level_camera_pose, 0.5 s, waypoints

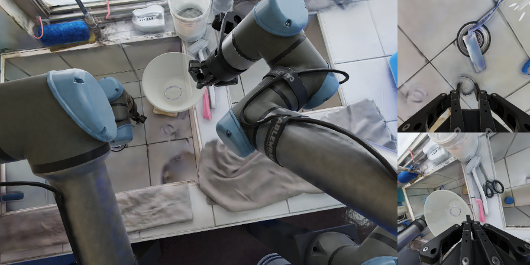R 8 638 281, -40 92 3, 92 40 -7, 3. L -254 1033 305, 0 100 0, -87 0 49, 37. Camera 1048, 0 97 23, 100 0 0
R502660320460592503592540493003 L437758326500600500413500549037

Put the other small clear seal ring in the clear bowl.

R502660320460592503592540493000 L437750326500600500413500549000
